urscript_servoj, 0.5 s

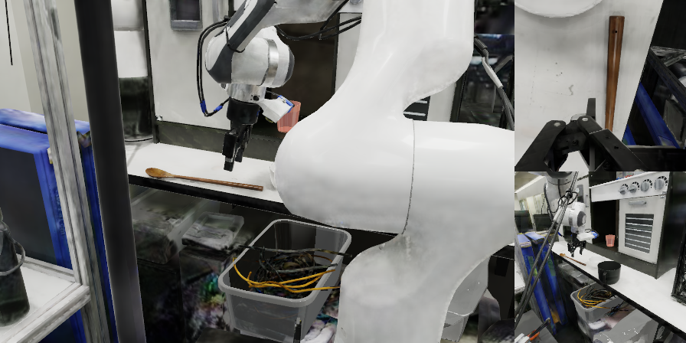R joints 4 34 31 -103 -9 136 -55, 558 379 69, -3 18 -98, -100 0 3, 68. Camera -428 23 457, 89 27 -36, 29 -96 0
servoj([0.0612, 0.5991, 0.5469, -1.7914, -0.1647, 2.3792, -0.9653])
rq_move(58)

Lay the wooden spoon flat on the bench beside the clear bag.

servoj([0.1429, 0.7054, 0.4878, -1.7177, -0.2275, 2.4365, -0.9020])
rq_move(104)
